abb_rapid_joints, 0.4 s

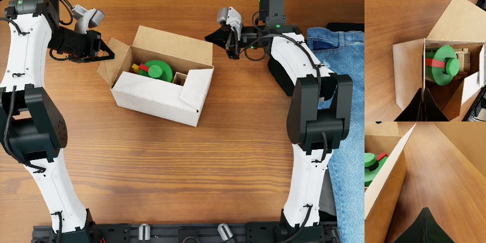R joints 5 135 104 -23 -61 -51, 527 -64 123, 23 89 -40, 97 -24 2, 0. L joints 8 131 118 -77 43 21, 457 202 149, 12 -68 -72, -27 -72 64, 3. Camera 29 35 866, 32 -3 -95, -1 -100 2
T_ROB_R: MoveAbsJ [5.1,135.0,104.1,-22.9,-60.8,-51.0], vmax, fine, tool0;
T_ROB_R: g_MoveTo 0.0;
T_ROB_L: MoveAbsJ [8.1,130.5,118.4,-77.4,43.5,21.0], vmax, fine, tool0;
T_ROB_L: g_MoveTo 2.7;

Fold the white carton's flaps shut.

T_ROB_R: MoveAbsJ [5.0,135.5,103.6,-22.3,-59.8,-50.0], vmax, fine, tool0;
T_ROB_R: g_MoveTo 0.3;
T_ROB_L: MoveAbsJ [8.1,129.4,118.8,-77.8,42.1,20.6], vmax, fine, tool0;
T_ROB_L: g_MoveTo 0.0;
